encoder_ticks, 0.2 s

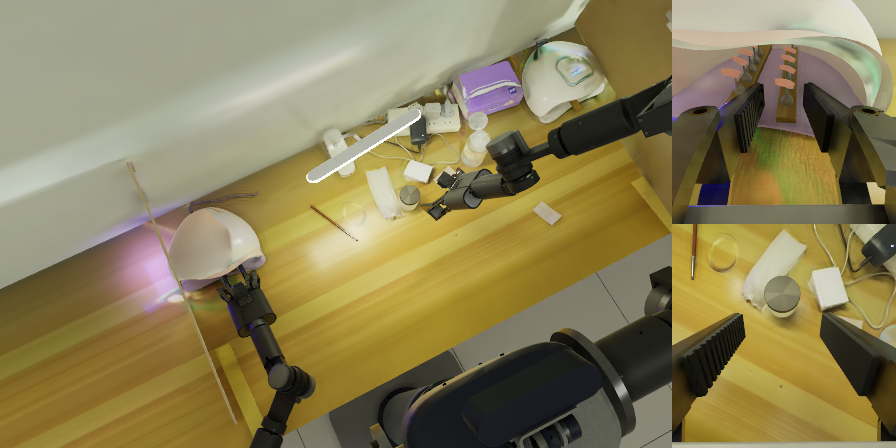R joints 30 87 -54 -102 84 25 73, 468 -201 125, 37 20 -91, 48 -88 0, 64. L joints 85 78 -43 -98 45 56 -68, 542 300 30, 90 5 -43, 5 -100 -1, 35. Camera 133 202 1429, 27 -12 -95, -43 -90 -1
2395,3038,1435,884,3007,2331,2877,64,3017,2934,1562,935,2565,2685,1276,35

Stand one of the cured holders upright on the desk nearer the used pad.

2390,3040,1437,881,2986,2334,2900,66,3022,2940,1563,949,2591,2681,1258,36
